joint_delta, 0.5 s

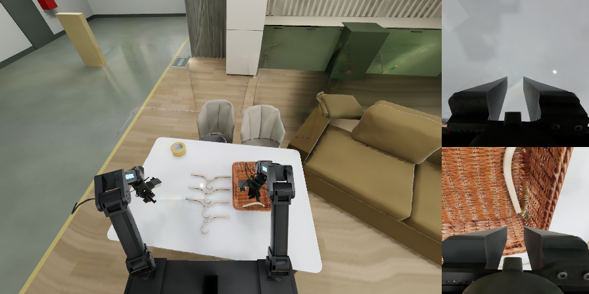R joints -1 134 86 -52 -18 -92, 366 -200 105, -19 31 -93, -98 -2 19, 21. L joints 19 122 71 -38 0 58, 335 374 119, -2 0 -100, 62 78 -1, 21. Camera -90 -53 1052, 66 2 -75, 1 -100 -1

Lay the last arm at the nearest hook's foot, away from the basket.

R434593596437485417499 L500500500500500500501
